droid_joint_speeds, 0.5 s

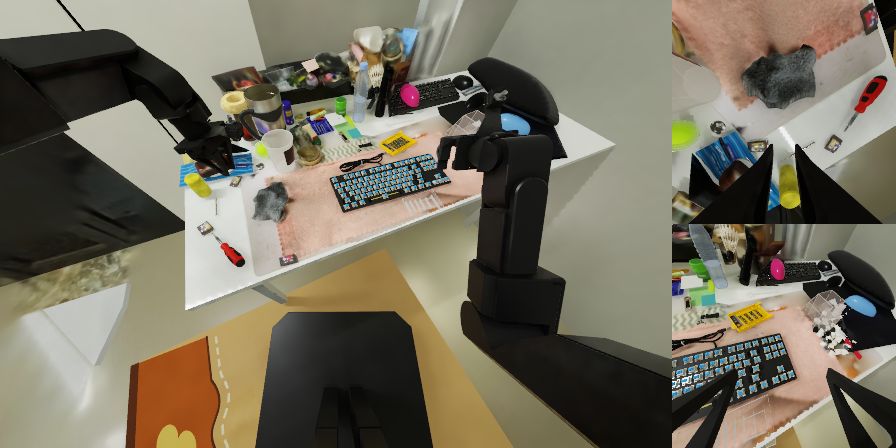R joints -18 13 -2 -113 -5 0 76, 601 -279 146, 82 -11 -56, -4 -99 13, 99. L joints 84 -46 -94 66 60 -81 -47, 574 294 113, -11 -19 -97, -98 20 7, 24. Torso joints 120. Base. Camera 219 26 447, 50 0 -86, -1 -100 0

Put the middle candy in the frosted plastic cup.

[0.00, 0.00, 0.00, 0.00, 0.00, 0.00, 0.00, 0.01, -0.27, -0.25, 0.45, 0.42, -1.87, -0.30, 1.69, 0.63, 0.000, 0.000, 0.000, 0.000]
